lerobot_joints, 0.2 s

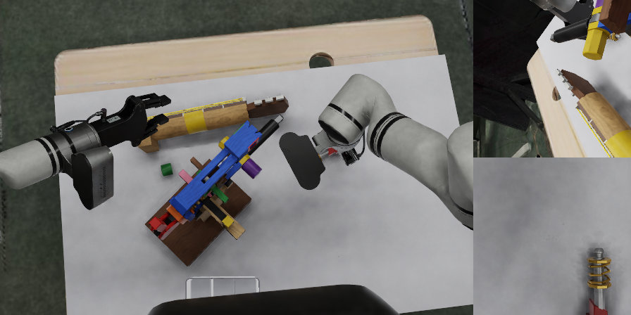R joints 57 115 -156 -30 65 52 -67, 341 -208 21, 6 -16 -99, 93 37 -1, 18. L joints -38 -92 168 38 163 -43 203, 409 115 153, 41 -73 -54, -59 25 -77, 33. Camera 147 14 1018, 19 -2 -98, -11 -99 0
{"right_j1.pos": 56.8, "right_j2.pos": 114.6, "right_j3.pos": -156.5, "right_j4.pos": -29.9, "right_j5.pos": 65.4, "right_j6.pos": 51.8, "right_j7.pos": -67.0, "right_grip.pos": 28, "left_j1.pos": -38.0, "left_j2.pos": -91.8, "left_j3.pos": 167.6, "left_j4.pos": 38.2, "left_j5.pos": 162.6, "left_j6.pos": -43.1, "left_j7.pos": 203.5, "left_grip.pos": 52}

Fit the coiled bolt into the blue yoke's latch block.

{"right_j1.pos": 56.4, "right_j2.pos": 111.8, "right_j3.pos": -155.9, "right_j4.pos": -33.7, "right_j5.pos": 66.4, "right_j6.pos": 53.2, "right_j7.pos": -67.4, "right_grip.pos": 0, "left_j1.pos": -38.0, "left_j2.pos": -91.8, "left_j3.pos": 167.6, "left_j4.pos": 38.2, "left_j5.pos": 162.6, "left_j6.pos": -43.1, "left_j7.pos": 203.5, "left_grip.pos": 53}
